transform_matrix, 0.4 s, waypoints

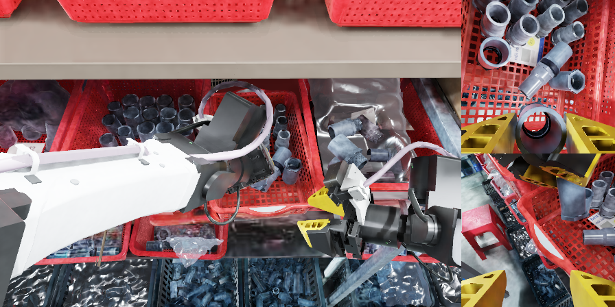R 280 -139 130, 38 80 -45, 87 -48 -11, 46. L 376 -44 127, 54 -33 -78, 16 -86 48, 34. Camera 52 -5 617, 58 -1 -81, -1 -100 0
right matrix: 0.301 0.872 0.385 0.280 0.356 -0.477 0.804 -0.139 0.885 -0.105 -0.454 0.130; gripper: 0.046
left matrix: 0.829 0.165 0.535 0.376 0.385 -0.861 -0.331 -0.044 0.406 0.480 -0.777 0.127; gripper: 0.034

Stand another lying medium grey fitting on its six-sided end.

right matrix: 0.316 0.872 0.374 0.278 0.346 -0.472 0.811 -0.139 0.884 -0.127 -0.451 0.126
left matrix: 0.655 0.451 0.606 0.383 0.526 -0.848 0.063 -0.028 0.542 0.278 -0.793 0.109; gripper: 0.000
